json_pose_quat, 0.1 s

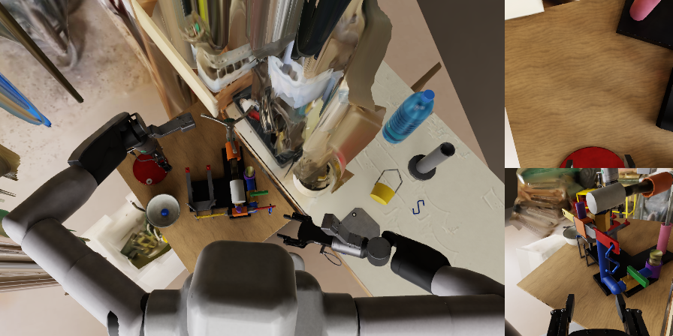R 227 -95 88, 27 92 -30, 94 -32 -14, 52. L 452 285 1, 6 -13 -99, -88 -47 1, 65. Camera 46 10 1223, 30 -1 -95, 3 -100 1
{"right": {"position": [0.227, -0.095, 0.088], "rotation": [0.389, -0.680, -0.434, -0.444], "gripper": 0.052}, "left": {"position": [0.452, 0.285, 0.001], "rotation": [0.041, 0.855, -0.514, 0.059], "gripper": 0.065}}

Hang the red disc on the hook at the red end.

{"right": {"position": [0.204, -0.088, 0.072], "rotation": [0.357, -0.658, -0.448, -0.489]}, "left": {"position": [0.463, 0.281, -0.017], "rotation": [0.007, 0.859, -0.512, 0.010], "gripper": 0.066}}
